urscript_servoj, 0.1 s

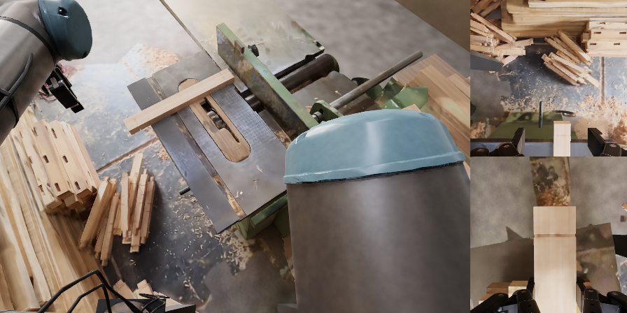R joints 0 -111 131 -110 -90 -114, 133 -569 159, 0 0 -100, -40 92 0, 48. L joints 88 -89 100 -101 -90 55, 496 370 240, 0 0 -100, 83 55 0, 75. Camera 89 -4 755, 44 0 -90, 0 -100 -1
servoj([0.0019, -1.9314, 2.2816, -1.9246, -1.5718, -1.9836]) # right
rq_move(116) # right
servoj([1.5428, -1.5487, 1.7503, -1.7684, -1.5721, 0.9594]) # left
rq_move(38) # left

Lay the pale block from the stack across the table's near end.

servoj([0.0599, -1.9684, 2.2917, -1.8981, -1.5717, -2.0028]) # right
rq_move(236) # right
rq_move(37) # left
